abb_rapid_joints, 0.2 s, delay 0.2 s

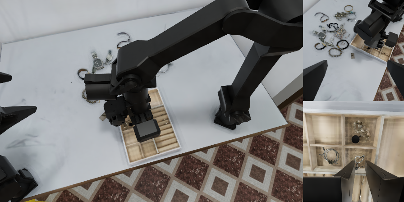R joints 26 95 58 -53 0 -18, 79 -50 36, 0 -1 -100, 100 2 0, 12. L joints 2 41 70 -75 3 2, 80 157 283, 30 -62 -73, -89 -45 1, 86. Camera -145 -10 555, 45 -15 -88, -32 -95 0
T_ROB_R: MoveAbsJ [26.0,95.3,57.8,-53.1,0.2,-17.7], vmax, fine, tool0;
T_ROB_R: g_MoveTo 12.4;
T_ROB_L: MoveAbsJ [2.3,41.3,69.7,-75.2,2.5,2.2], vmax, fine, tool0;
T_ROB_L: g_MoveTo 86.0;

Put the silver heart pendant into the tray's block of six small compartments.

T_ROB_R: MoveAbsJ [26.0,96.8,55.1,-48.7,0.2,-17.7], vmax, fine, tool0;
T_ROB_R: g_MoveTo 27.4;
